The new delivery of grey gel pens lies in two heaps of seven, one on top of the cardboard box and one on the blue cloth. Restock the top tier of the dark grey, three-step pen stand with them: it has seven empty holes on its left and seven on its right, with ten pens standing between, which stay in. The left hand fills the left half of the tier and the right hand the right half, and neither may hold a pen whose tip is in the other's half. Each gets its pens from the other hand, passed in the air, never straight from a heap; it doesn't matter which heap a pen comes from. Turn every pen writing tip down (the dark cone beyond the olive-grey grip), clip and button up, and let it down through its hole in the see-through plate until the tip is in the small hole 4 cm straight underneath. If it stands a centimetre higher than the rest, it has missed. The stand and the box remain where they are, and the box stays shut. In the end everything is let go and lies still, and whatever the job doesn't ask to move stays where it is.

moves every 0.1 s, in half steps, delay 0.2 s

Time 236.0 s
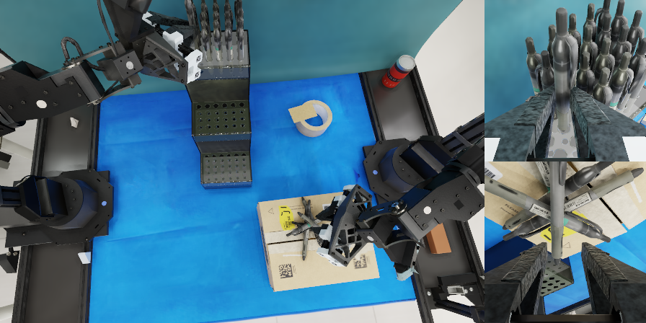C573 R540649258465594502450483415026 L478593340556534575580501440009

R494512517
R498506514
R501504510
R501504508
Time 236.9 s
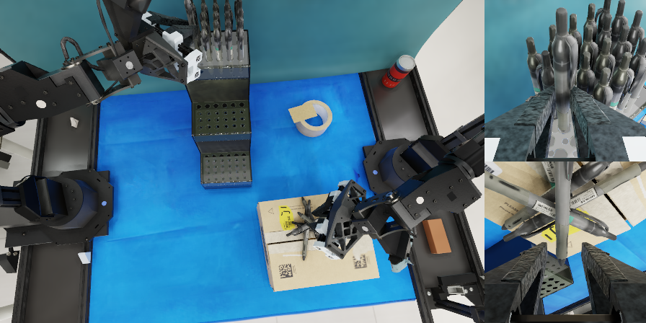C573 R539650259463593499451480415026 L478593340556534575580501440009

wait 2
L502504500498500498492
L502506500
L500512500
L500514502
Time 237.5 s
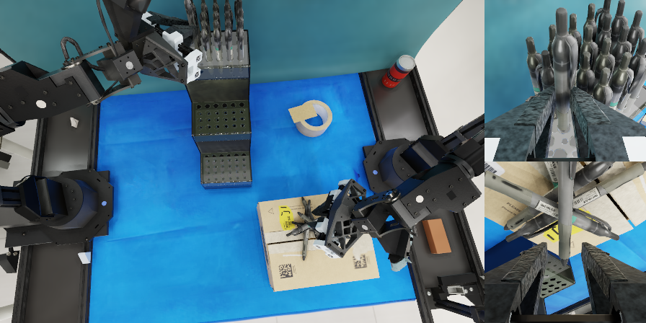C573 R539651260463593499451480415026 L478593340557534575580500440009

L500516502
L500516500
L500514500
L500514500
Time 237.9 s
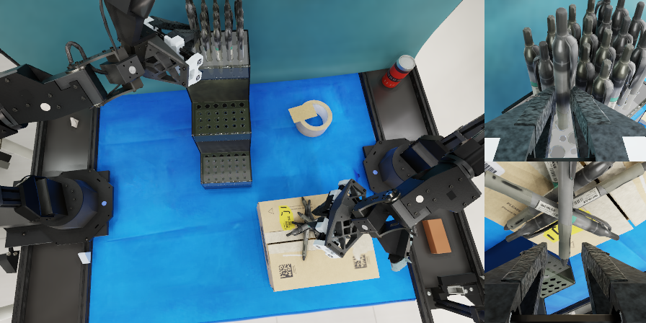C573 R539651260463593499451480415026 L478596339557534575580499440009

L500514500
L500512500
L502514498
L500516500
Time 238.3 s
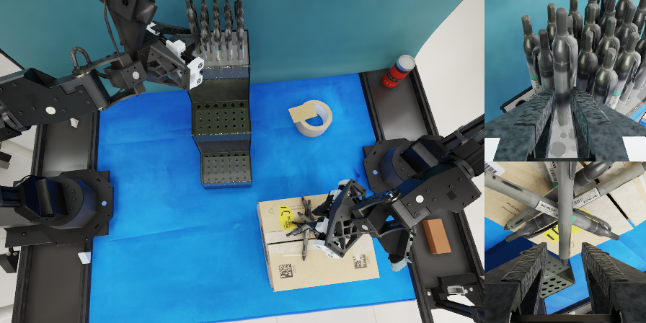C573 R539651260463593499451480415026 L478598340557534575580499440009

L500514498
R498504502 L500516500
R498506500 L500516500
R498510500498500500500 L502514498
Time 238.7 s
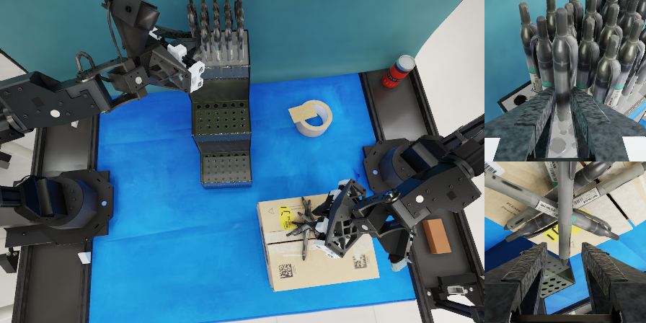C573 R539651260463593499451479415026 L478600340557534575580499440009

R500512502 L502514500
R498512502 L502518500
R498512504 L500514498
R496512504 L502512498
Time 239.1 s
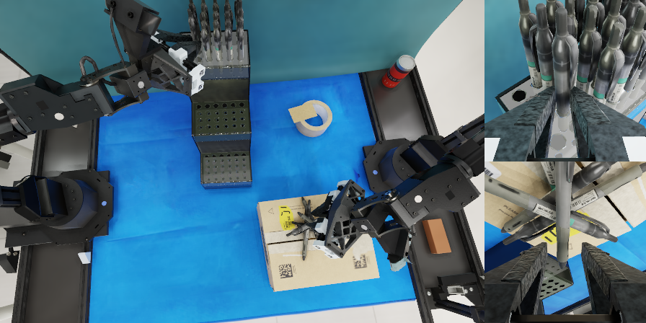C573 R539651260462593498452478415026 L478603340557534575580499440009

R496514502 L502504498
R496518502 L502504498
R494516501 L502506498
R494518503 L500504500
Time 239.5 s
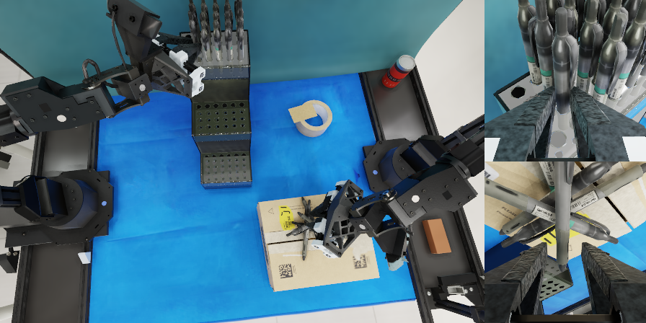C573 R538652260462592497452478415026 L478604340557534575580499440009

R496516504 L502506500
R498514504 L500504500
R500512504 L502504498
R500508504
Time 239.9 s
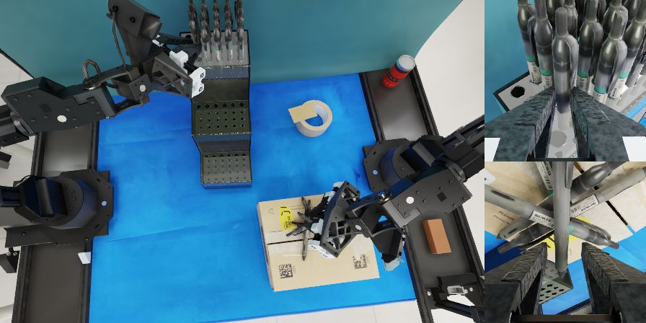C573 R537654259462592497452478415026 L478604340557534575580499440009

R500508502
R500508502
R498504504
R500504502
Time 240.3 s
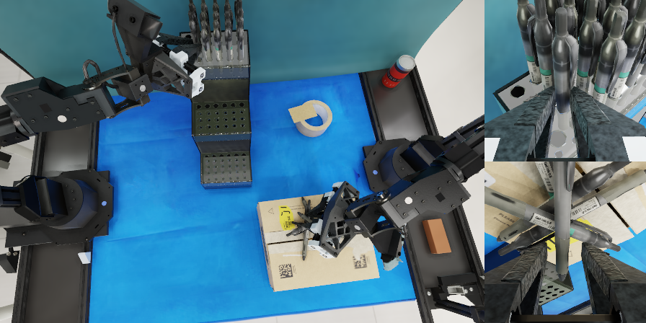C573 R537655259462593497451478415026 L478604340557534575580499440009

hold
hold
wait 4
R498500498500502500473 L500500500500500500514
R498502500500502500473 L500500502500500502508
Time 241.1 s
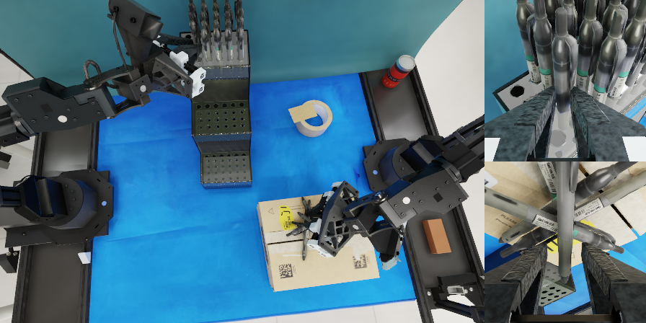C573 R537655260463593498451478416026 L478604339557534575580499440009

R500490498500502500487 L493498489500500500505
R502476498500502500492 L486494480
R504454496498502500492 L477486455
R502430496496504504492 L469484436
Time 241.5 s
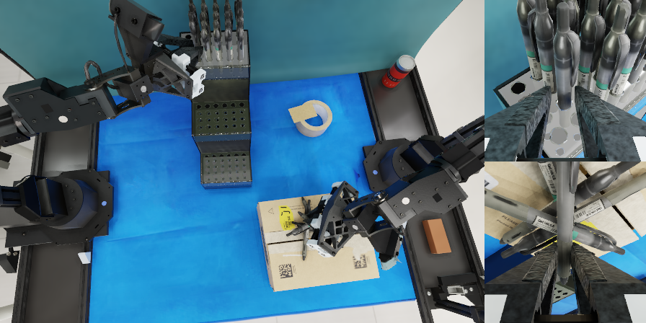C573 R538656260464593499450479416008 L477605339556535575580500440017

R495430493489514507492 L480482427
R487442494483522510492 L494488427
R480454496479530512492 L507494444502500496500
R476462499476534513492 L513494461
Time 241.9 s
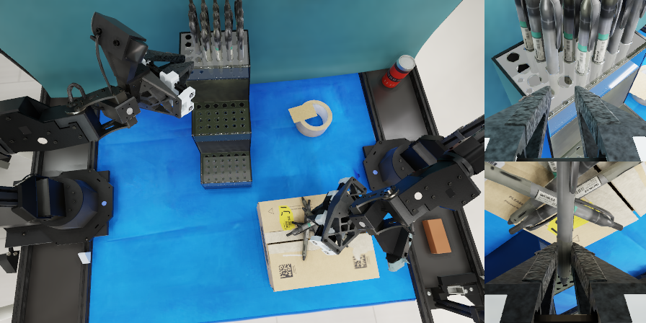C573 R538649261464593499445478419008 L474604328556535575580499440017

R471460505474538513492 L515496474502498496500
R470460502472538513492 L517498478503496494500
R471460505472538513492 L519496474503498494500
R469460504472536513492 L521492474503500494500
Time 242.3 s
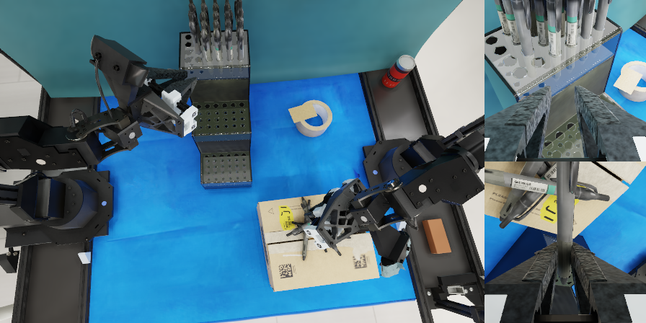C573 R535645262459591496431466436008 L476604321556534575581498441017

R471458507472536513492 L521492474503498492500
R471458507472538513492 L521486474503498490500
R471454507472538515492 L519484474503498490500
R471456507472536513492 L519482474503500490500
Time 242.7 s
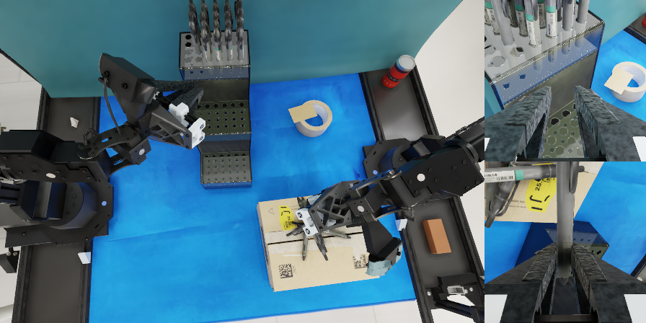C573 R531641263454589493420455459008 L479605316556532576581496442017

R471456509470536513492 L519480472505500491500
R471454509470536513492 L519482472505500489500
R473452509470536515492 L519482472505500489504
R473450509470536515492 L517480472503500488500
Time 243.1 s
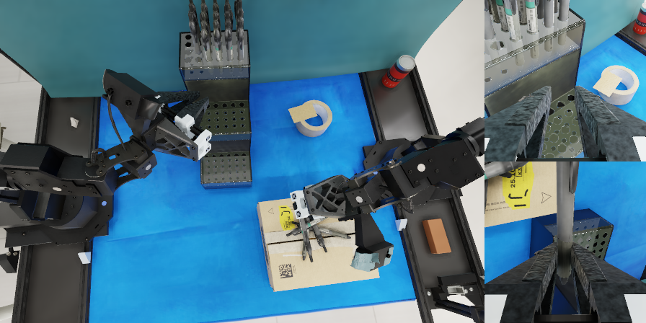C573 R527637265448585491416448486008 L482605311557529577581493442017

R473450511468534514492 L515482472503500488500
R473450511468534514492 L516480470503500488500
R474448513468536514492 L515480472503500488500
R474446513468534514492 L515480472503500488500
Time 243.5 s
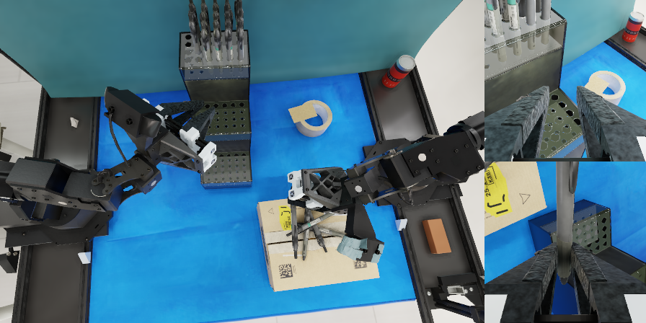C573 R524633267442581489418444513008 L484604306558525577581489442020

R474444513468534514492 L513480471503500488500
R474444515466534514492 L513480471506500487500
R476444515466532516492 L514478469506502487500
R476444515466532516492 L514478469504502486500
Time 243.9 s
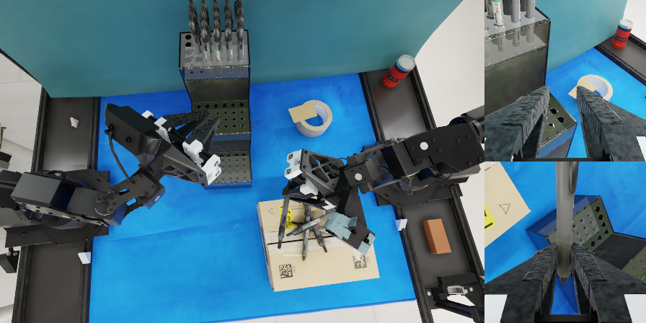C573 R520628270437576488426445540008 L487603301560521578580486442020

R478442518466534516492 L512478469504502486500
R478442516466532516492 L510478469504500486500
R478442518466530516492 L510478469504502486505
R477442522466530514492 L510478469504502486505
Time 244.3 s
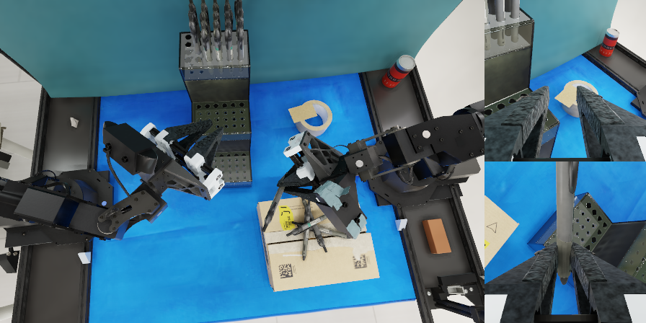C573 R517624273431572488438451561008 L488602297561516577579482441020

R479440522466532516492 L510478469504502486500
R482438520464532516492 L508476469504502486500
R484438520466530518492 L508478469504502486500
R483438524466528518492 L507478471502502486500
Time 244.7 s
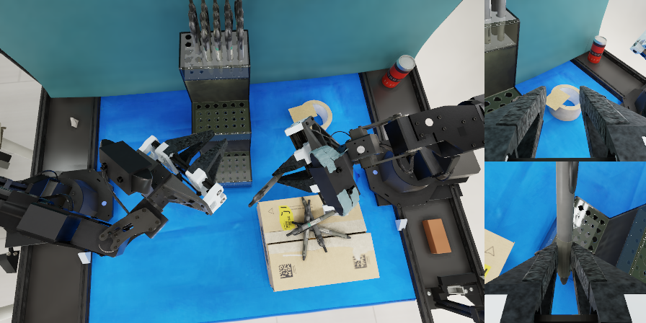C573 R514618277425565488455464582008 L490601290563511577577477440024

R483436522466528518492 L508478469502502486500
R483436524464528518492 L506476466502504484500
R483436524464526518492 L504476468502502484500
R485436524464526518492 L504476468502502484500
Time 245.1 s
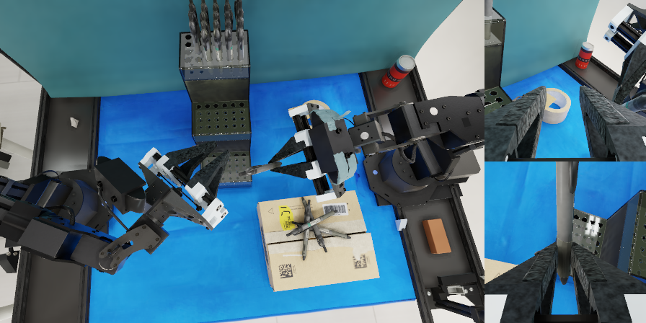C573 R512613281420559490473480594008 L491599285565507576574473439025

R472444517472522517492 L505476470504504486500
R459454509480514514492 L505476470502504484500
R459466503489506511492 L514478487502502486500
R466476502495504507492 L522480503501502490500
